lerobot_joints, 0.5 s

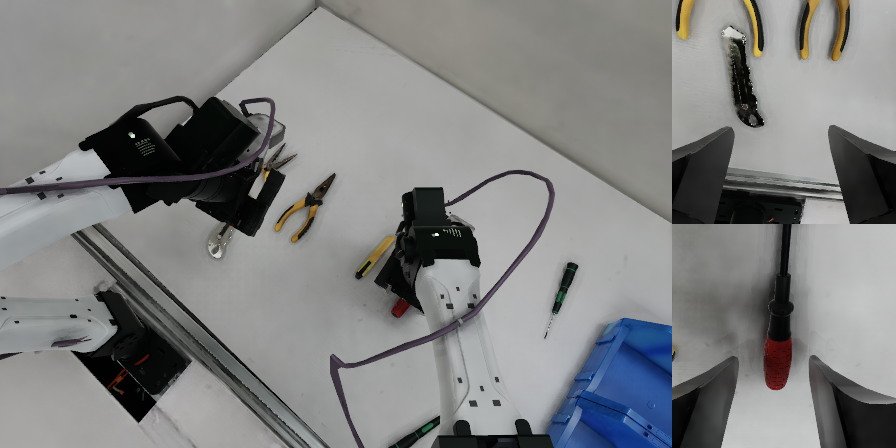R joints 40 135 114 -63 6 34, 351 -9 25, 15 1 -99, 9 -100 1, 58. L joints -10 75 63 -55 -8 -16, 268 275 138, 40 7 -91, 15 -99 -1, 78. Camera 155 -24 759, 28 24 -93, 63 -77 -1
{"right_j1.pos": 39.8, "right_j2.pos": 134.7, "right_j3.pos": 114.3, "right_j4.pos": -63.1, "right_j5.pos": 6.0, "right_j6.pos": 33.9, "right_grip.pos": 65, "left_j1.pos": -10.1, "left_j2.pos": 74.9, "left_j3.pos": 62.6, "left_j4.pos": -55.3, "left_j5.pos": -8.0, "left_j6.pos": -15.8, "left_grip.pos": 88}

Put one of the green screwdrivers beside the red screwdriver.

{"right_j1.pos": 35.5, "right_j2.pos": 127.7, "right_j3.pos": 116.0, "right_j4.pos": -65.3, "right_j5.pos": 10.2, "right_j6.pos": 28.6, "right_grip.pos": 66, "left_j1.pos": -10.1, "left_j2.pos": 74.9, "left_j3.pos": 62.6, "left_j4.pos": -55.3, "left_j5.pos": -8.0, "left_j6.pos": -15.8, "left_grip.pos": 87}
